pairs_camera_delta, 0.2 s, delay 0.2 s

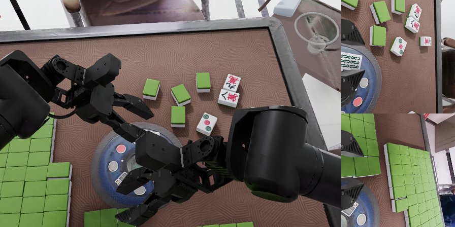R -97 184 666, -71 48 51, -6 -77 64, 51. L -56 28 767, 69 38 62, -1 86 -51, 46. Camera 752, 0 -49 -87

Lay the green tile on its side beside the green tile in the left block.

R: position x=+16 y=-58 z=+25 rotation rx=+2.2 ry=+0.6 rz=+3.6 grip=-2 | L: position x=+1 y=-44 z=+9 rotation rx=-1.0 ry=-9.7 rz=-12.4 grip=+1
